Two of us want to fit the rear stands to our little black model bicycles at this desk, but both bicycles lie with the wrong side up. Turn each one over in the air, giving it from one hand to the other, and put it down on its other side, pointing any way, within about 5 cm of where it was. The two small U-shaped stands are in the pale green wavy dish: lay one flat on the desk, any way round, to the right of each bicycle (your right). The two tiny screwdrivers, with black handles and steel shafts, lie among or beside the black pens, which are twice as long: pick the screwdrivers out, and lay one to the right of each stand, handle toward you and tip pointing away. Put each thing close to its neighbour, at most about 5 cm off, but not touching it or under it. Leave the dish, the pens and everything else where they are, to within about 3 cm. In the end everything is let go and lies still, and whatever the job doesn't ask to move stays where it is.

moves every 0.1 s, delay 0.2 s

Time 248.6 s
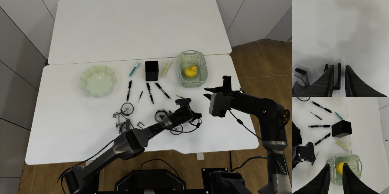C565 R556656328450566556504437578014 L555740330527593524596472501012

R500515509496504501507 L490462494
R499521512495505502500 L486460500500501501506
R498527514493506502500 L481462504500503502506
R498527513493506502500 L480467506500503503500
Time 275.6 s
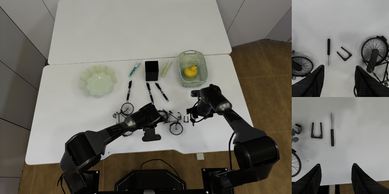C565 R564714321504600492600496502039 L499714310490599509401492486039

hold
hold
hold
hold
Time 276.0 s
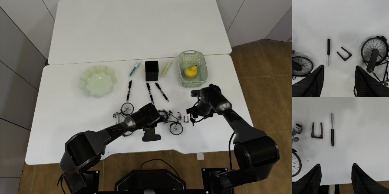C565 R564714321504600492600496503039 L499714310490599509401492486039

hold
hold
hold
hold
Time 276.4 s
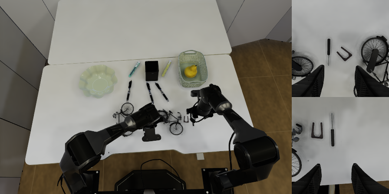C565 R564714321504600492600496503039 L499714310490599509401492486039

hold
hold
hold
hold
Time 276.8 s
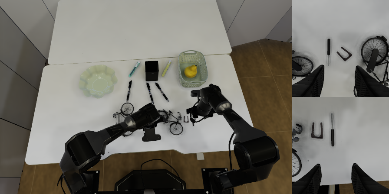C565 R564714321504600492600496503039 L499714310490599509401492486039

done
